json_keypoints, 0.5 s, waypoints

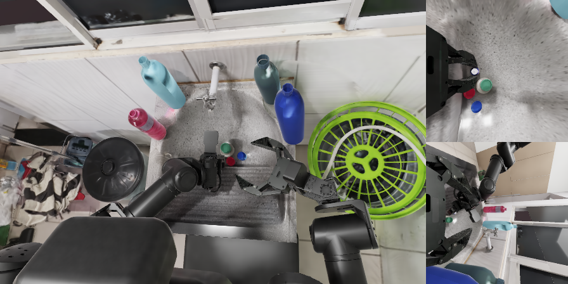R 323 -85 160, 40 89 -23, 91 -41 -1, 95. L 388 59 -145, 41 16 -90, -1 -98 -18, 27. Camera 150 -200 948, 26 23 -94, 6 -97 -22
{"right": {"points": [274.7, -191.8, 187.5, 270.5, -61.6, 160.5, 374.9, -108.9, 159.8]}, "left": {"points": [339.0, 39.2, -37.2, 387.6, 35.7, -149.3, 387.9, 81.5, -141.0]}}

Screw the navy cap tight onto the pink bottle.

{"right": {"points": [299.6, -179.4, 210.8, 286.0, -48.1, 209.6, 385.4, -84.1, 179.5]}, "left": {"points": [304.4, 53.5, 102.5, 340.7, 17.4, -7.5, 362.3, 45.6, -3.8]}}
